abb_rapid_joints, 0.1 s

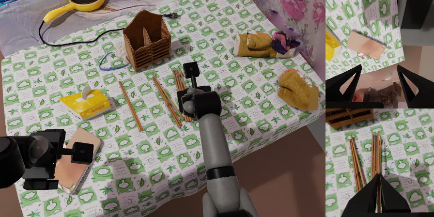R joints -7 6 -7 -96 3 64 -7, 571 -168 40, 58 11 -81, 18 -98 0, 6. L joints -54 73 -74 -141 -7 59 -58, 311 186 164, 1 2 -100, -100 -1 -1, 89. Camera 116 -73 809, 47 -1 -88, -2 -100 0
T_ROB_R: MoveAbsJ [-6.8,6.1,-6.6,-96.4,3.0,64.0,-6.6], vmax, fine, tool0;
T_ROB_R: g_MoveTo 5.7;
T_ROB_L: MoveAbsJ [-54.2,73.3,-74.0,-140.6,-7.1,58.6,-58.1], vmax, fine, tool0;
T_ROB_L: g_MoveTo 88.8;

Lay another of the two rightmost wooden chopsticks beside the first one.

T_ROB_R: MoveAbsJ [-7.7,9.4,-5.6,-96.5,4.0,63.6,-9.5], vmax, fine, tool0;
T_ROB_R: g_MoveTo 0.0;
